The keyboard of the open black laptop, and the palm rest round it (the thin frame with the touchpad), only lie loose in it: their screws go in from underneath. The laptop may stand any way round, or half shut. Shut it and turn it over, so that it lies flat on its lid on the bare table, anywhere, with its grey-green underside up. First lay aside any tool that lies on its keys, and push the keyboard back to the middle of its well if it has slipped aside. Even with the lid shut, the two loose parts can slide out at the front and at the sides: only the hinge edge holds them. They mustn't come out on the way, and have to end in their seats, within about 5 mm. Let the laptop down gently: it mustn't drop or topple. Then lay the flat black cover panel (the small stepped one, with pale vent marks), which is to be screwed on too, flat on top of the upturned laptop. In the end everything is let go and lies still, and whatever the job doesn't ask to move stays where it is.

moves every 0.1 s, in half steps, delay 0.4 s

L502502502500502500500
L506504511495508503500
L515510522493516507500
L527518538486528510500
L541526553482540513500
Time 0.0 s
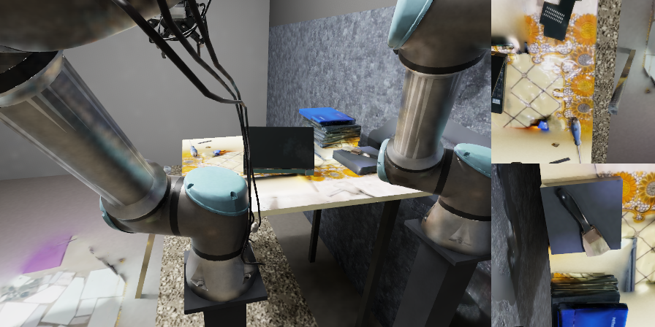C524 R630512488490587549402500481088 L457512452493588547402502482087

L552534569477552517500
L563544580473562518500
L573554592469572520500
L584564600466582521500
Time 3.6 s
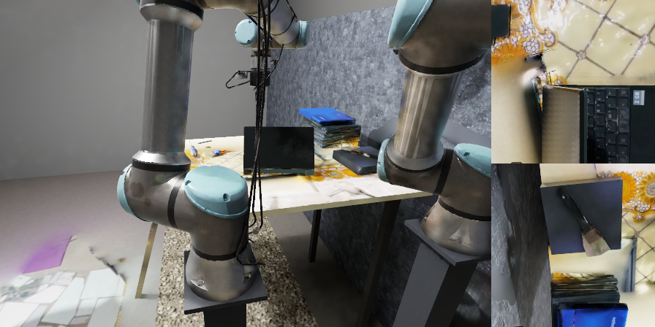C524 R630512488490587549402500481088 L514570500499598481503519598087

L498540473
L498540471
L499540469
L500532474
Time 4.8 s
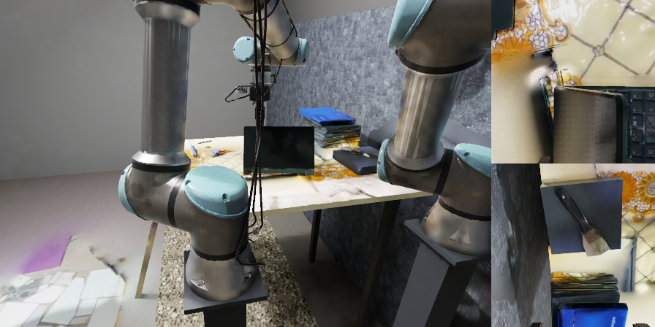C524 R630512488490587549402500481066 L513581491499599484503516599050

L497492455514500500500
L497494455514500498500
L497494453514500498500
L498496457512500498500
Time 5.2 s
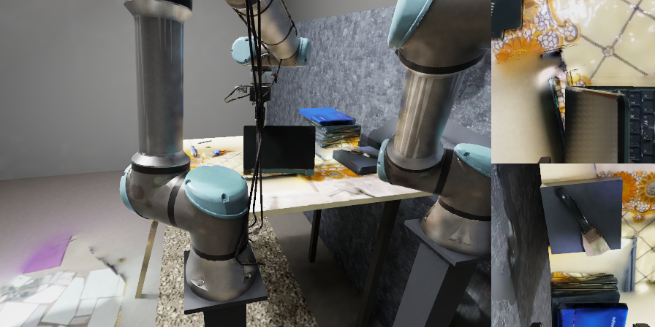C524 R630512488490587549402500481066 L513580486499599489503511599050

L499498455514498500500
L499500455514498500500
L497500453514498500500
L498502457514500500500
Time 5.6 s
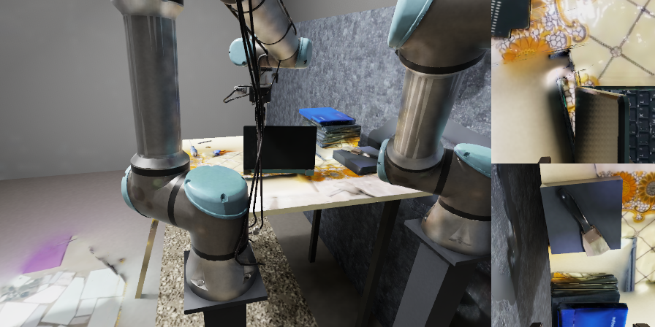C524 R630512488490587549402500481066 L513579480500600496503504600050

L498504457514500500500
L497506455516500500500
L497508453516500498500
L498508457514500498500
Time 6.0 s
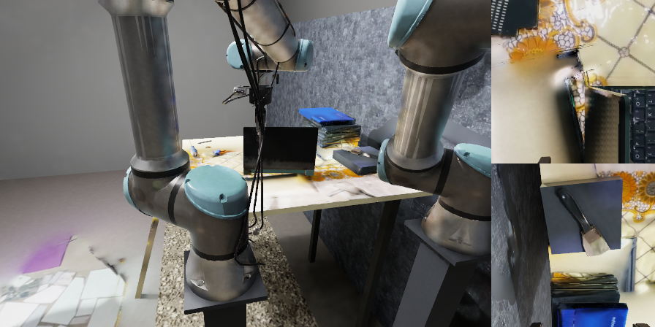C524 R630512488490587549402500481066 L513579475500600501503499600050

L498510457514500498500
L498514457514500498500
L497516455516500500500
L498514459514500500500
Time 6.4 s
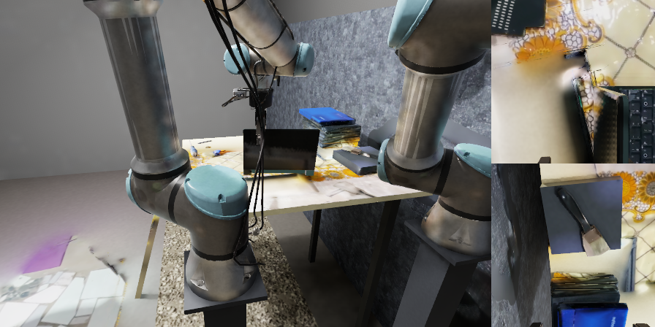C524 R630512488490587549402500481066 L513579470500600508503492600050

L498516459514500500500
L498518459514498500500
L496520457514498500500
L498518461512498500500
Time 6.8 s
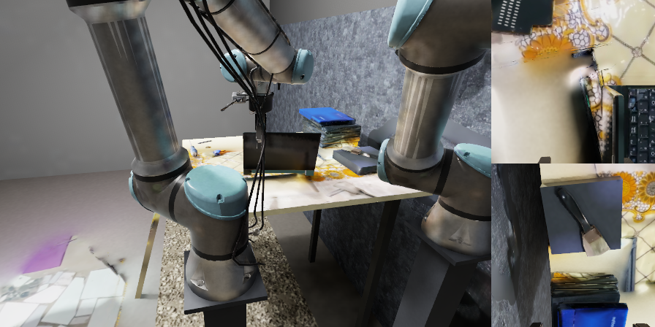C524 R630512488490587549402500481066 L513581465501599514503486599050

L498520461514500500500
L498522461514500500500
L498524461514500498500
L497524465512500498500
